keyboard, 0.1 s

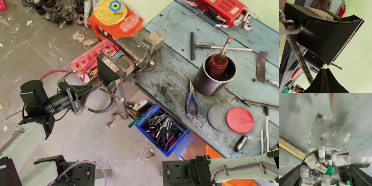R 546 755 38, -4 100 -1, -20 -2 -98, 57. L -189 666 279, 73 32 61, -10 -83 55, 0. Camera 816, -1 93 36, 100 1 0

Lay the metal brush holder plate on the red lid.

R> a10 w9 x41
